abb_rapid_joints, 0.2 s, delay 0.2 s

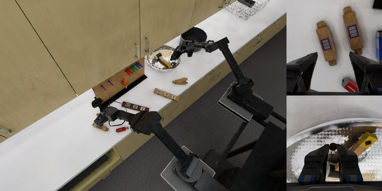R joints -16 64 -33 -165 -47 -45, 591 -423 35, 27 12 -95, -33 94 2, 15. L joints 6 49 -13 15 31 -6, 575 381 85, 36 17 -92, 5 -99 -16, 63. Camera 85 525 1132, 35 -39 -86, -75 -67 0
T_ROB_R: MoveAbsJ [-15.5,64.4,-32.8,-164.9,-46.7,-45.1], vmax, fine, tool0;
T_ROB_R: g_MoveTo 14.9;
T_ROB_L: MoveAbsJ [5.9,48.9,-13.0,14.6,31.3,-6.2], vmax, fine, tool0;
T_ROB_L: g_MoveTo 63.0;

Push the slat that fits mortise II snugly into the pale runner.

T_ROB_R: g_MoveTo 0.0;
T_ROB_L: MoveAbsJ [8.7,50.3,-14.7,9.6,32.5,-12.0], vmax, fine, tool0;
T_ROB_L: g_MoveTo 64.0;
